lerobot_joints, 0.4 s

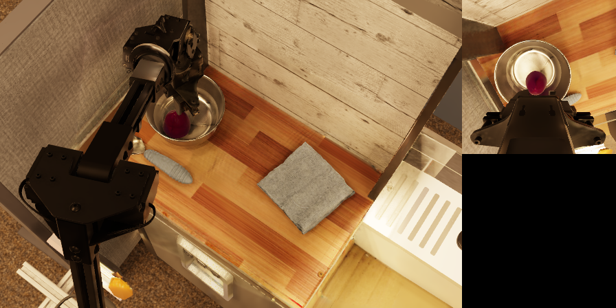R joints 23 19 7 4 65 43, 325 141 94, -1 1 -100, -37 -93 0, 24. Camera 32 -159 856, 32 23 -92, 58 -81 0
{"j1.pos": 23.5, "j2.pos": 19.4, "j3.pos": 7.1, "j4.pos": 3.9, "j5.pos": 65.4, "j6.pos": 43.1, "grip.pos": 49}

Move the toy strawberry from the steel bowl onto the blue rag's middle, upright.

{"j1.pos": 24.3, "j2.pos": 20.5, "j3.pos": 7.5, "j4.pos": 4.0, "j5.pos": 64.0, "j6.pos": 44.0, "grip.pos": 100}
